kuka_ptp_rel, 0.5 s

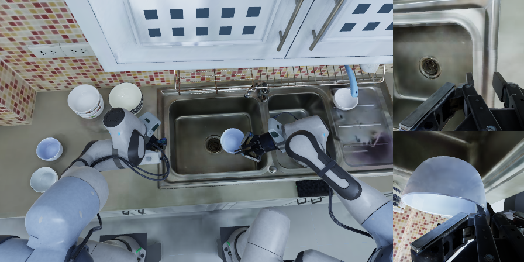R joints 63 -69 -98 -147 -24 120 -112, 362 -243 138, -7 81 -58, -95 -24 -22, 7. L joints -16 -13 -2 -153 -23 142 1, 385 84 160, -1 -24 -97, 3 97 -24, 32. Camera 58 -53 1210, 35 -2 -93, -6 -100 0

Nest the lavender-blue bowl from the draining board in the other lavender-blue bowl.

R: PTP_REL {A1 8.04, A2 -0.05, A3 0.33, A4 -2.09, A5 -1.03, A6 1.36, A7 1.18}
R: GRIP(0.5)
L: PTP_REL {A1 -3.45, A2 2.36, A3 -4.53, A4 2.86, A5 -1.49, A6 1.39, A7 -6.39}
L: GRIP(31.6)
